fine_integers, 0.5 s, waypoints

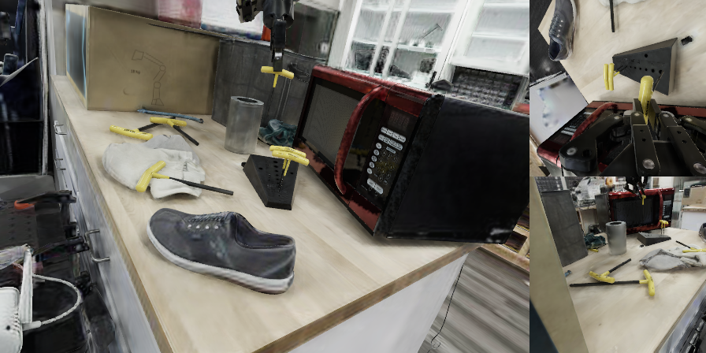R 641 -39 266, -17 -47 -87, 56 68 -48, 14. Camera 147 -654 305, 60 71 -38, 80 -58 18
64149,-3912,26554,-9573,-28671,8084,1365

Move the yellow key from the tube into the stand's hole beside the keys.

60962,-15811,17493,-10556,-28460,8280,0
